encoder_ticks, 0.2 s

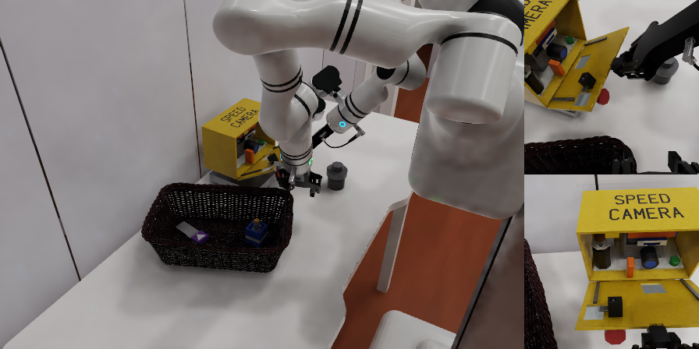R joints 91 102 2 107 36 -80 -40, 352 -68 123, 62 -2 -79, -3 -100 0, 20. L joints -84 -64 19 -112 27 10 62, 283 64 129, 16 -50 -85, -96 -28 -2, 46. Camera -50 783 731, 42 -70 -58, -86 -51 0
3084,3205,2073,3261,2462,1135,1599,20,1089,1318,2268,768,2354,2157,2750,46

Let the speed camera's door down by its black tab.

3062,3164,2099,3204,2553,1264,1483,0,1089,1318,2268,768,2354,2157,2750,44
